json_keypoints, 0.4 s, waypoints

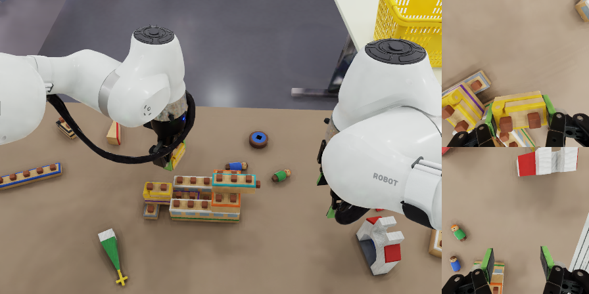R 385 -224 164, -1 0 -100, -99 -14 1, 68. L 542 106 70, -1 0 -100, 94 -35 -1, 64. Camera 12 -32 778, 62 3 -78, 4 -100 0
{"right": {"points": [385.4, -224.7, 284.4, 428.2, -218.3, 164.1, 340.9, -230.2, 164.7]}, "left": {"points": [542.7, 105.9, 190.1, 581.1, 91.4, 69.8, 502.4, 120.5, 70.4]}}

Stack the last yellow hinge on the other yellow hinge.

{"right": {"points": [365.0, -284.1, 288.0, 408.4, -276.3, 168.0, 321.0, -290.9, 168.1]}, "left": {"points": [509.8, 115.9, 209.1, 524.4, 101.0, 89.0, 494.1, 131.9, 89.3]}}
